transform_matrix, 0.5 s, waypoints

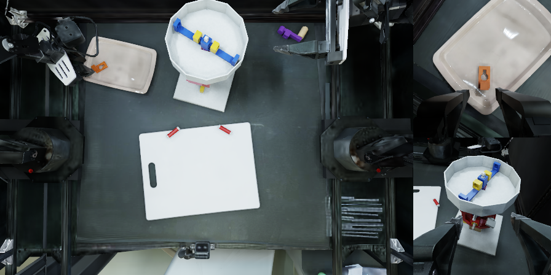R 233 -151 298, 0 94 -34, 99 4 11, 61. L 255 351 48, 19 -31 -93, -84 -54 1, 37. Camera 15 -8 701, 3 -1 -100, 0 -100 1
right matrix: -0.112 0.994 0.000 0.233 0.336 0.037 0.941 -0.151 0.935 0.105 -0.338 0.298; gripper: 0.061
left matrix: 0.505 -0.842 0.188 0.255 -0.783 -0.539 -0.310 0.351 0.362 0.009 -0.932 0.048; gripper: 0.037

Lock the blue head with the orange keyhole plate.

right matrix: -0.113 0.994 -0.001 0.233 0.336 0.039 0.941 -0.151 0.935 0.106 -0.338 0.298; gripper: 0.062
left matrix: 0.499 -0.847 0.183 0.258 -0.788 -0.532 -0.310 0.343 0.360 0.010 -0.933 0.024; gripper: 0.038
